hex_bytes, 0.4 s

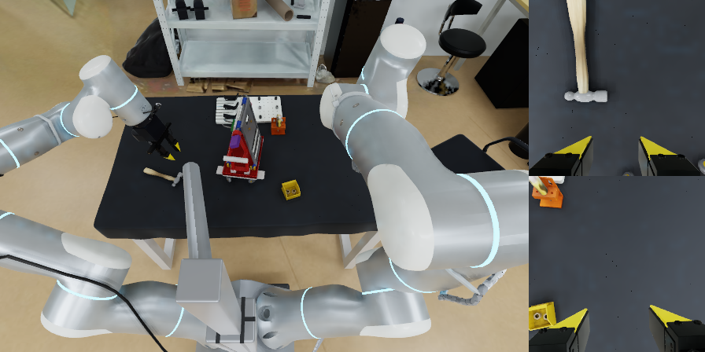R 292 715 632, -3 99 17, 98 0 18, 48. L -316 843 643, 36 93 -8, 32 -4 95, 36. Camera 965, 1 84 55, 100 -2 0

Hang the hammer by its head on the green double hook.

8008008008008008006F491E6F788984AA2585C95C
